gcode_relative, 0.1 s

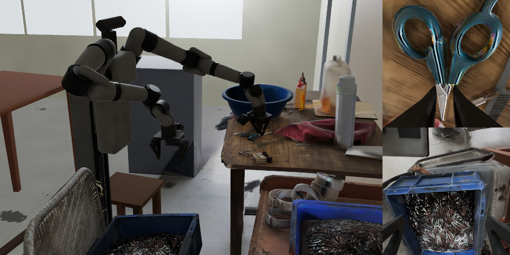R 314 -181 40, 4 0 -100, 100 1 4, 89. L 571 257 16, 9 11 -99, -75 66 0, 18. Camera 891 -1605 719, -31 89 -34, 94 33 0

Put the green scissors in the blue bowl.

T2 G91 G1 X-0.1 Y1.0 Z3.1 A0.0 B0.0 C-4.4 S0.0
